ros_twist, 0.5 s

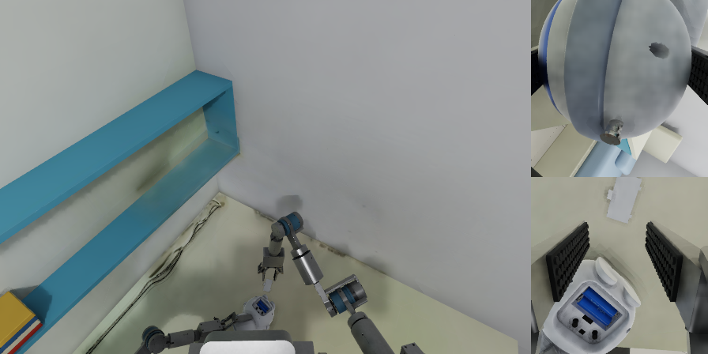R 443 -52 125, -4 8 -100, 1 -100 -8, 43. L 272 40 66, 28 -81 -51, 39 -38 83, 88. Camera -64 -27 1299, 69 -1 -73, -2 -100 0

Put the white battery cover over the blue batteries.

right_twist: {linear: {x: 0.050, y: 0.000, z: -0.117}, angular: {x: -0.14, y: -0.04, z: -0.53}}
right_gripper: {position: 0.062}
left_twist: {linear: {x: 0.000, y: 0.000, z: 0.000}, angular: {x: 0.00, y: 0.00, z: 0.00}}
left_gripper: {position: 0.047}
